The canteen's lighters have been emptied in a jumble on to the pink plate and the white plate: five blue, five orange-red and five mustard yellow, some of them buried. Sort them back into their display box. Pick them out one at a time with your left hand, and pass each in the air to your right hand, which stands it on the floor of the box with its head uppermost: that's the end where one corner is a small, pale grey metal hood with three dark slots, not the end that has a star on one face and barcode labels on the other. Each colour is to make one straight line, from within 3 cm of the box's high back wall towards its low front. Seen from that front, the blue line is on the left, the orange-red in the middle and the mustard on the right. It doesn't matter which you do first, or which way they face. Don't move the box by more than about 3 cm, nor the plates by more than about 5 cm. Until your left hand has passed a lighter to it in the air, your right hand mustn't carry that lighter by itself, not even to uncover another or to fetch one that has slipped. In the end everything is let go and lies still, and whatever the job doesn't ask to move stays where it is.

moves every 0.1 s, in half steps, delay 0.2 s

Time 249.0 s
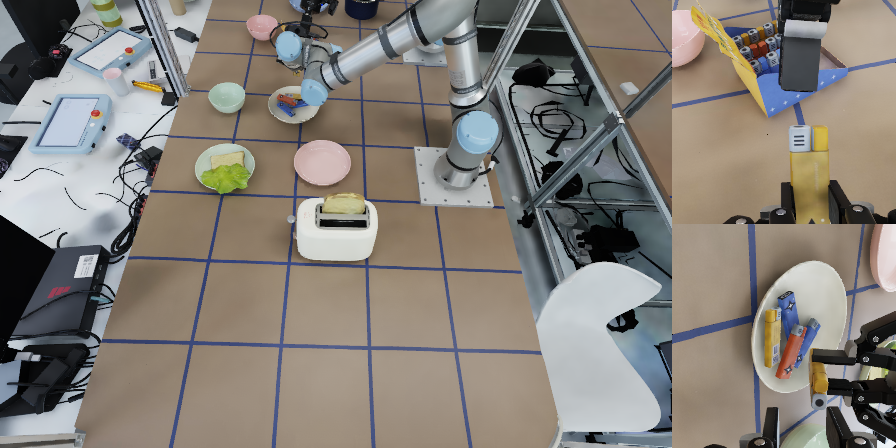C560 R477709557474571435501433426033 L475719543501573569599509489025

R497496492496500499500 L503494506504488490490
R497496492496502499500 L503494506504488490490
R497496492494502497500 L503494506504488490490
R498496490493502499500 L502494504504488490490
R498496490493502499500 L502494504502488489490
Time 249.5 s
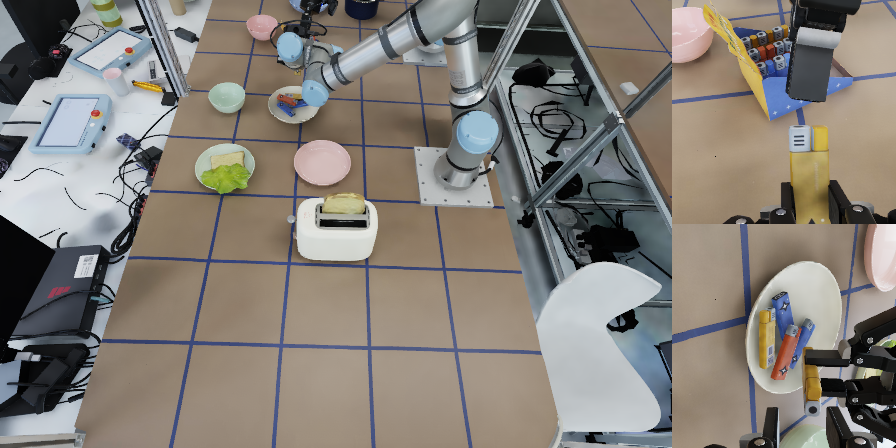C560 R477709556474570434501431427033 L475719544501571570600504494025

R498496493 L502496504501490493490
R500498494 L501496501501492496490
hold
hold
hold
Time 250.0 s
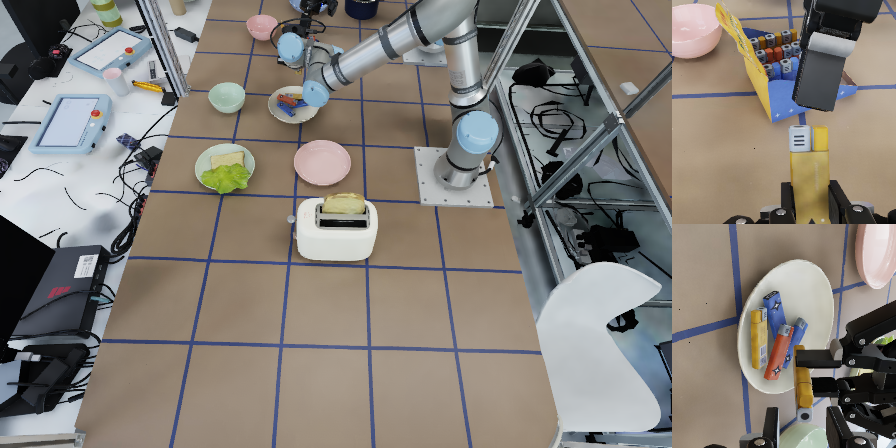C560 R476708555474568432500429429033 L475718545500571571600500500025

hold
hold
hold
hold
hold
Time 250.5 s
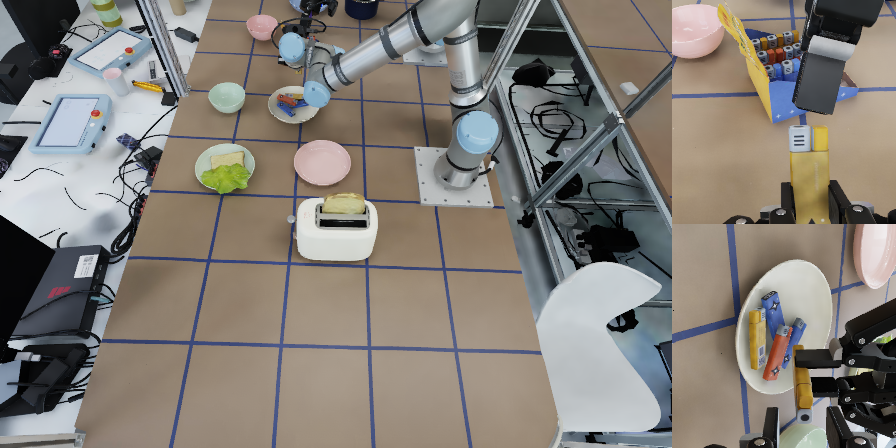C560 R476708555474568432500429430033 L476718545499571571600500500025

hold
R500504494506498500500
R501508487508498500500
R500516479511498499500
R501520472513498501500
R500524470510500501500
R498526469507500501500
R499520475504500501490
R499514483503500500490
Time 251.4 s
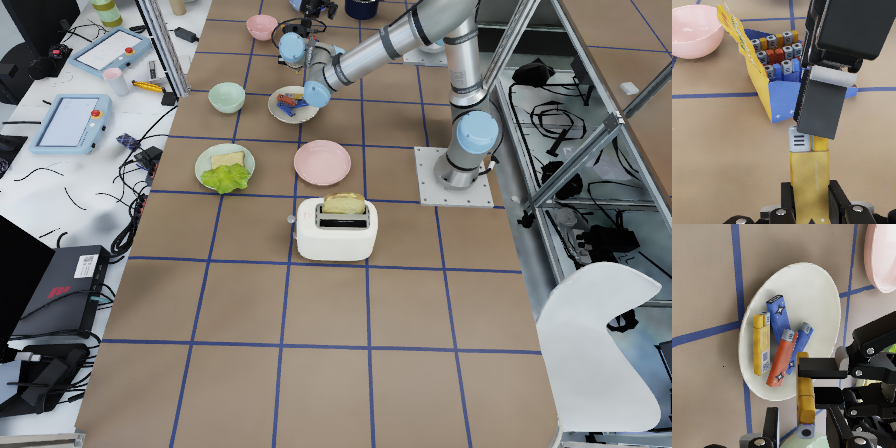C560 R477711552475572435500433426033 L476718545500571571600500500025

R499508489501500501485
R498504493500500500486
R498502496500500500475
R500502497500500500476
R500500497500500500481
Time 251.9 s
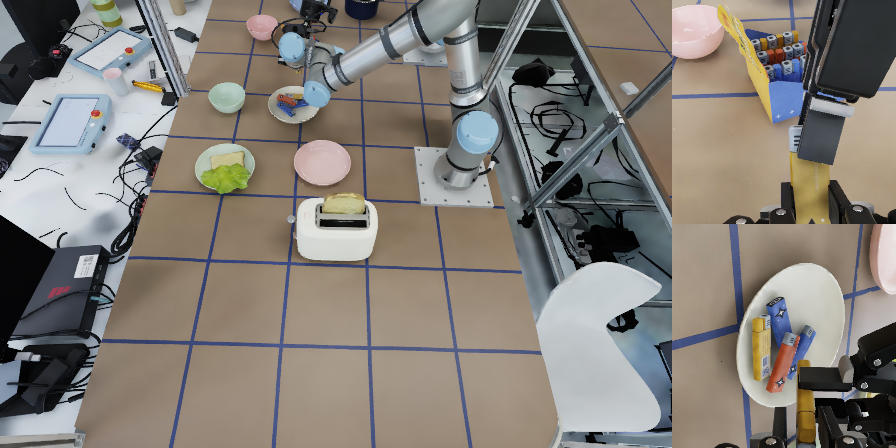C560 R477713550474572436500434425019 L476718545500571571600500500025

R499500499500500500481
R500500500500500500487 L500500500500500500514
R500500500500500500487 L500500500500500500512
R500500500500500500487 L501500501500500500512
L501500501500500500512
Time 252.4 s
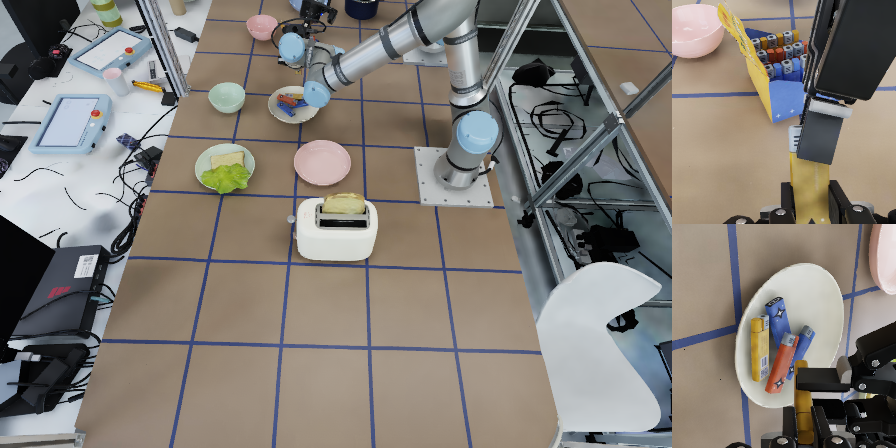C560 R476713549474572436500434425013 L475718544500571571600500500026

L501500501500500500511
L501500501
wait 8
R499500510 L498500493
R500500521 L498498485
R500500533504498501490 L499500477499504501500
R501500541506498503490 L497500470497506503500
